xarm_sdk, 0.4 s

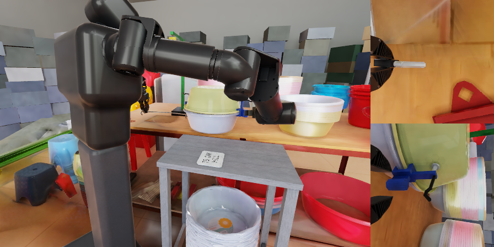R 639 -281 146, 62 75 -23, 77 -64 -1, 36. L 497 504 59, 23 13 -97, -48 88 0, 12. Camera -275 -706 360, 68 68 -28, 71 -71 0
right.set_servo_cartesian([638.6, -280.7, 146.1, -178.7, -76.4, 49.0])
right.set_gripper_position(329)
left.set_servo_cartesian([496.7, 503.9, 58.9, 179.8, 15.1, -151.1])
left.set_gripper_position(109)

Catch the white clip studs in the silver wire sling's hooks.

right.set_servo_cartesian([638.6, -280.8, 146.2, -178.7, -76.5, 49.0])
right.set_gripper_position(328)
left.set_servo_cartesian([498.0, 503.6, 62.7, 180.1, 15.4, -150.9])
left.set_gripper_position(0)
